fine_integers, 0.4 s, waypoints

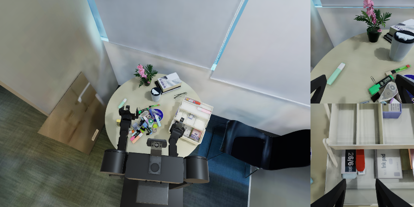R 356 -162 119, 55 -19 -81, -36 -93 -3, 43. L 449 222 214, 94 -2 -34, -3 -100 -4, 99. Camera -102 0 1388, 46 3 -89, 8 -100 1
35579,-16152,11864,28586,-5510,9224,4341,44929,22231,21353,-25650,789,-17910,9931

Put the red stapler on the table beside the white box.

35314,-16094,11414,28583,-5136,9014,4429,44931,22231,21359,-25647,789,-17915,9931
